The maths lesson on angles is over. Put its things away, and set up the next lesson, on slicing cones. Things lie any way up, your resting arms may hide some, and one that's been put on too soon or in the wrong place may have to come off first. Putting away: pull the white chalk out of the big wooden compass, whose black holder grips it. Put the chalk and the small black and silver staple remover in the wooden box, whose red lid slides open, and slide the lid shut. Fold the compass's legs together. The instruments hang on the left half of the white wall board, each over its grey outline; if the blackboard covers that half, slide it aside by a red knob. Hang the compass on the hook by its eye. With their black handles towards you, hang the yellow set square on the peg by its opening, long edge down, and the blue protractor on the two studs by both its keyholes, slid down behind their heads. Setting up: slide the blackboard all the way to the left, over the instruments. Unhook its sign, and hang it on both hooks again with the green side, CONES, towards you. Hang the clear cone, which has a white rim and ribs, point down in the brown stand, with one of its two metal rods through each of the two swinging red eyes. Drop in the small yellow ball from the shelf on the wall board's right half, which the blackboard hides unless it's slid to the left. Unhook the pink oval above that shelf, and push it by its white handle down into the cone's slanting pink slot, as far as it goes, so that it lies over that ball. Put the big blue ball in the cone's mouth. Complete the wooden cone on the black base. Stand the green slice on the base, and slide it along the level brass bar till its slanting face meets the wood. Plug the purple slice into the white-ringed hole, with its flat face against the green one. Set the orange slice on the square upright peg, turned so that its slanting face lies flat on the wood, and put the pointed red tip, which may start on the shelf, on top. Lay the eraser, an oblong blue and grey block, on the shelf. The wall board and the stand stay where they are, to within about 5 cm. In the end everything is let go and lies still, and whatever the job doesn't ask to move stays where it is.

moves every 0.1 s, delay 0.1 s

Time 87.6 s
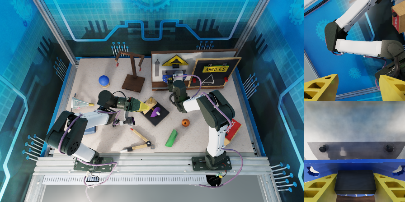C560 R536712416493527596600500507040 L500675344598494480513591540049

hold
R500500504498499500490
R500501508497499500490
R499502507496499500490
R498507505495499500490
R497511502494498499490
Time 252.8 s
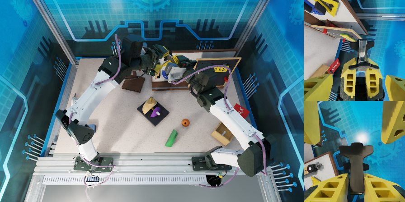C560 R525642389440502580533410527017 L516638384575542551533409525064

R531526494482510499500 L483493490
R540527493478513502500 L488498492
R548532494474516504500 L489498493
R551537495472518505500 L489497494
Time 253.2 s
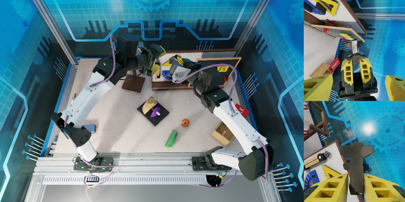C560 R533647388447514584538416538017 L514636382576541551533409525064

R554542493470520506500 L490497494
R555545490469521507500 L490496494
R556546487470522508500 L489496494
R555545484471522509500 L489496494
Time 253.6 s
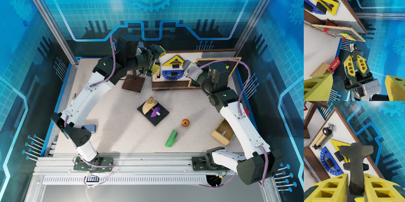C560 R547655388461532586551430549017 L514636382576541550533409525064

R553545480471523509500 L490496494
R551543477472523510500 L490496494
R548541472473523510500 L489496494
R547541470473524510500 L489496494
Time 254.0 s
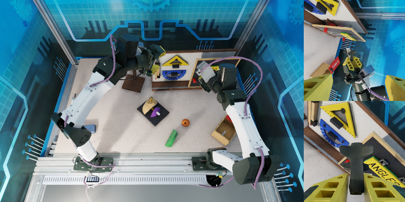C560 R565666386478552583571451550017 L514636382576541550533409525064

R544539465473524510500 L490496495
R541538462474524511500 L490496494
R539537459474525511500 L490496494
R536538456473525511500 L490496495
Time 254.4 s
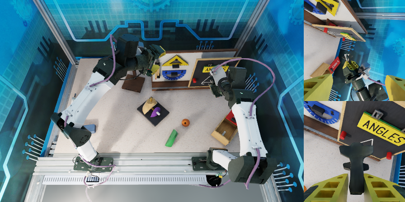C560 R582676378493570572590473534017 L514636382576541550533409525064

R532535453473525511500 L489496494
R530534451473526511500 L490496494
R527534449473526512500 L490496494
R525534447473527512500 L490496494
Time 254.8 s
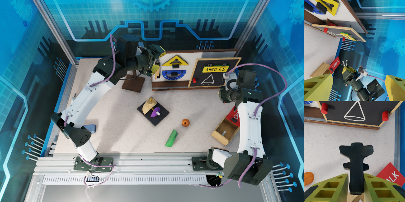C560 R594682367503582557599490510017 L514636382576541550533409525064

R521531447473527512500 L489496494
R517529446474527512500 L489496495
R512527447474528512500 L490495495
R509526447474528513500 L492496496
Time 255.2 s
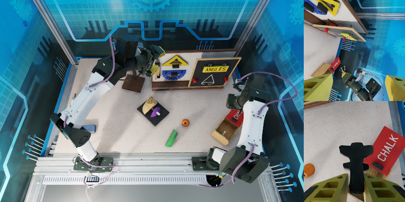C560 R603688356507592539598501479017 L513636381576542550534409525064

R505525451475527513500 L493496495
R502524454475526512500 L492496495
R498521460477522511500 L492496496
R495519465479518510500 L492496496
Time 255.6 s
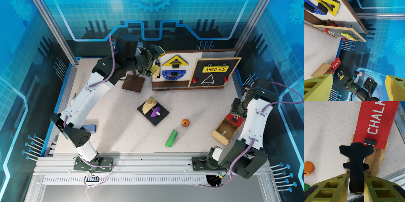C560 R607693347506597521587505451017 L513636381576542550534409525064

R495519472482513508500 L493496496
R494520477484510507500 L493496496
R494526479486506505500 L493496496
R494532478487503505500 L493495496
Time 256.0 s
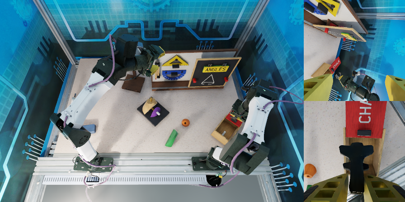C560 R608696344504599513577505437017 L513636381576542550534409525064

R493533477487501505500 L493496496
R494530478488499504500 L493496496
R495522482490498503500 L494497497
R496518482491498503500 L494497497
